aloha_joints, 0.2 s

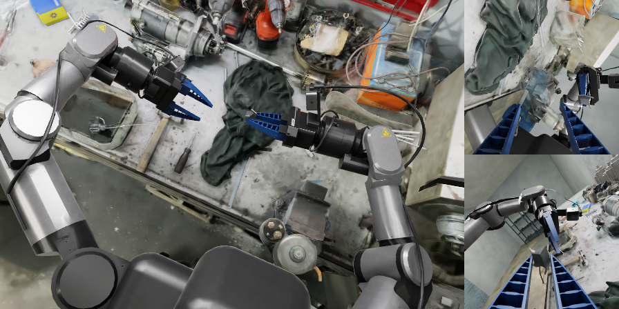R joints -67 -35 48 -55 26 -69 33, 436 86 246, -16 99 2, 79 13 -60, 24. L joints 96 145 79 -59 2 -81 -94, 424 218 192, 3 -88 -47, 46 -40 79, 57. Camera 141 10 996, 25 11 -96, 40 -92 0
[1.679, 2.529, 1.376, -1.029, 0.034, -1.409, -1.634, 0.56, -1.170, -0.604, 0.829, -0.954, 0.447, -1.210, 0.572, 0.24]

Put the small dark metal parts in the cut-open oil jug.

[1.791, 2.623, 1.539, -1.031, 0.199, -1.443, -1.648, 0.57, -1.170, -0.604, 0.829, -0.954, 0.447, -1.210, 0.572, 0.00]
